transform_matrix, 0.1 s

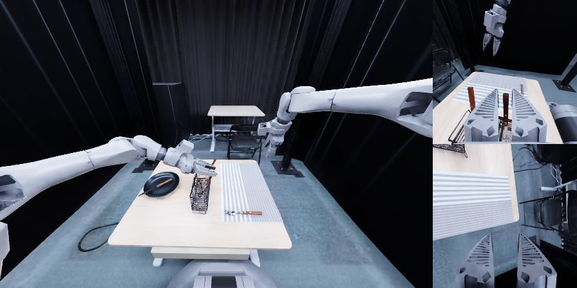R 665 -286 218, 36 -2 -93, 92 -15 36, 73. L 497 41 209, 12 -86 -49, -99 -16 4, 38. Base. Camera 37 25 626, 87 0 -50, 0 -100 0
right matrix: 0.146 0.922 0.360 0.665 0.989 -0.148 -0.022 -0.286 0.033 0.359 -0.933 0.218; gripper: 0.073
left matrix: 0.110 -0.987 0.120 0.497 -0.480 -0.159 -0.863 0.041 0.870 0.037 -0.491 0.209; gripper: 0.038
base: 0.000 0.000 0.000

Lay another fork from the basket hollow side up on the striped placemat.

right matrix: 0.145 0.921 0.360 0.665 0.989 -0.147 -0.022 -0.286 0.033 0.360 -0.933 0.218; gripper: 0.074
left matrix: 0.099 -0.986 0.133 0.497 -0.410 -0.162 -0.898 0.045 0.907 0.035 -0.420 0.203; gripper: 0.040
